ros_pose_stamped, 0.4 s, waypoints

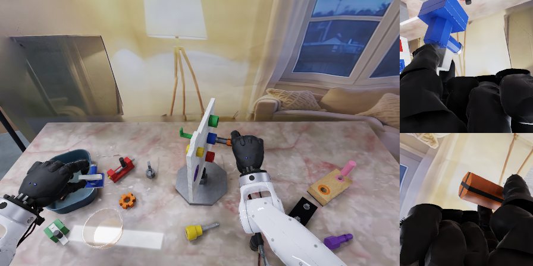R 562 -130 204, 73 32 -61, -68 23 -69, 21, tips -11 -133 178, -12 -169 181, -18 -134 104, -4 -136 98, 14 -135 95. L 415 290 228, 35 -73 -59, 91 12 40, 8, tips 19 144 189, 15 163 177, 1 131 108, 14 131 99, 30 132 94. Camera 91 -13 720, 71 0 -71, 1 -100 0
right_pose: {position: {x: 0.5624, y: -0.1298, z: 0.2037}, orientation: {x: -0.602, y: 0.664, z: -0.142, w: 0.420}}
right_gripper: {position: 0.0209}
right_thumb: {thumb_x: -0.0115, thumb_y: -0.1333, thumb_z: 0.1783}
right_index: {index_x: -0.0121, index_y: -0.1692, index_z: 0.1814}
right_middle: {middle_x: -0.0179, middle_y: -0.1342, middle_z: 0.1043}
right_ring: {ring_x: -0.0040, ring_y: -0.1360, ring_z: 0.0980}
right_little: {little_x: 0.0136, little_y: -0.1346, little_z: 0.0953}
left_pose: {position: {x: 0.4154, y: 0.2899, z: 0.2278}, orientation: {x: 0.652, y: 0.609, z: -0.134, w: 0.432}}
left_gripper: {position: 0.0081}
left_thumb: {thumb_x: 0.0190, thumb_y: 0.1437, thumb_z: 0.1893}
left_index: {index_x: 0.0154, index_y: 0.1631, index_z: 0.1772}
left_middle: {middle_x: 0.0008, middle_y: 0.1307, middle_z: 0.1083}
left_ring: {ring_x: 0.0139, ring_y: 0.1308, ring_z: 0.0987}
left_little: {little_x: 0.0301, little_y: 0.1317, little_z: 0.0941}

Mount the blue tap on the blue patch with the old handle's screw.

right_pose: {position: {x: 0.5623, y: -0.1296, z: 0.2036}, orientation: {x: -0.603, y: 0.663, z: -0.142, w: 0.420}}
right_gripper: {position: 0.0004}
right_thumb: {thumb_x: -0.0119, thumb_y: -0.1335, thumb_z: 0.1782}
right_index: {index_x: -0.0125, index_y: -0.1699, index_z: 0.1818}
left_pose: {position: {x: 0.4254, y: 0.2895, z: 0.2402}, orientation: {x: 0.583, y: 0.645, z: -0.173, w: 0.463}}
left_gripper: {position: 0.0000}
left_thumb: {thumb_x: 0.0188, thumb_y: 0.1445, thumb_z: 0.1890}
left_index: {index_x: 0.0154, index_y: 0.1632, index_z: 0.1773}
